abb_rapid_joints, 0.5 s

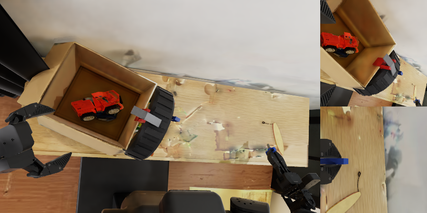R joints -5 -131 105 -123 -102 -59 25, 201 -591 123, 74 5 -67, 0 -100 -6, 12. L joints -74 123 -31 -133 77 51 -73, 249 302 394, 28 -57 -77, -90 -44 0, 108. Camera 277 230 1019, 9 -27 -96, 8 -96 28
T_ROB_R: MoveAbsJ [-5.1,-130.8,105.0,-122.5,-101.7,-59.3,24.7], vmax, fine, tool0;
T_ROB_R: g_MoveTo 11.8;
T_ROB_L: MoveAbsJ [-74.3,123.1,-31.1,-132.7,77.1,50.7,-73.4], vmax, fine, tool0;
T_ROB_L: g_MoveTo 107.8;

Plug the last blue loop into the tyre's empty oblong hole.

T_ROB_R: MoveAbsJ [-6.7,-131.3,110.7,-128.6,-72.3,-72.0,15.9], vmax, fine, tool0;
T_ROB_R: g_MoveTo 0.0;
T_ROB_L: g_MoveTo 107.6;
